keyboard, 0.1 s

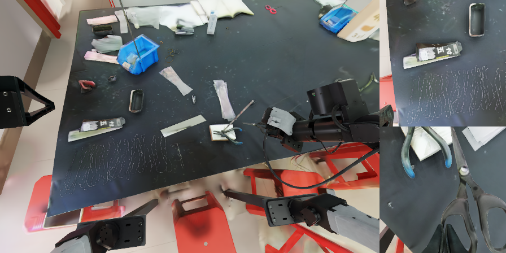R 298 414 155, -24 93 27, 41 -15 90, 4. L -295 213 121, -6 87 49, 99 1 11, 98. Camera 539, 5 92 39, 100 -5 0

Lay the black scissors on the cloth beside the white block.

R> d10 f9 w7 k1 j1 x4
